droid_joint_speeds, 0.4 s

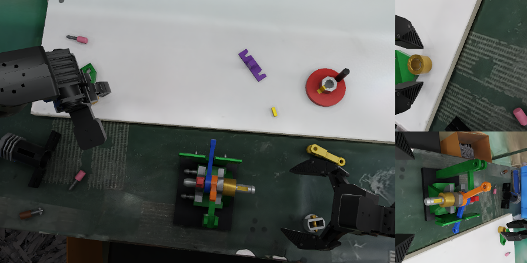R joints 47 -49 -29 -154 -16 36 67, 230 -155 114, 7 70 -71, 99 -10 0, 108. L joints -107 61 -127 -113 -23 -6 -64, 425 281 34, 24 10 -97, -40 91 0, 54. Camera 203 9 893, 18 2 -98, 9 -100 0

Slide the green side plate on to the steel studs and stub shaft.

[0.00, 0.00, 0.00, 0.00, 0.00, 0.00, 0.00, 0.00, 0.11, -0.01, 0.07, 0.05, -0.05, -0.01, 0.01, 0.49]
